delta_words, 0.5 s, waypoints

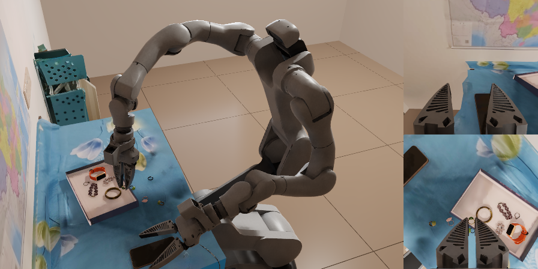R -293 998 1121, -9 99 -8, -91 -4 41, 19. L -164 965 785, -87 38 -31, -33 0 94, 119. Base. Camera 1060, 0 56 83, 100 0 0

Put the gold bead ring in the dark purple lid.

R down 10 near 20 close 3 L right 0 tipaway 0 B500500500
